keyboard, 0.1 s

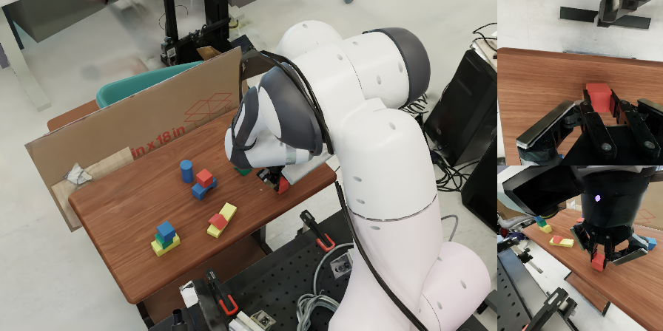R 80 1111 756, 2 100 -2, -76 0 -65, 29. Camera 1146, 0 81 59, 100 0 0

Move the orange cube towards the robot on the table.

> f3 s2 x29
